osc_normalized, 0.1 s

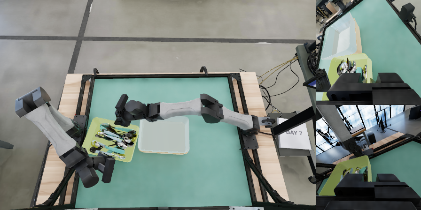R 34 240 86, 5 91 -41, 91 -22 -36, 5. L -149 243 89, 15 -65 -74, -90 22 -38, 8. Camera -297 19 1019, 42 0 -91, -1 -100 -1

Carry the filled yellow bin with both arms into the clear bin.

[0.000, 0.000, -0.003, 0.000, 0.000, 0.000, 1.00, 0.000, 0.000, 0.000, 0.000, 0.000, 0.000, 1.00]
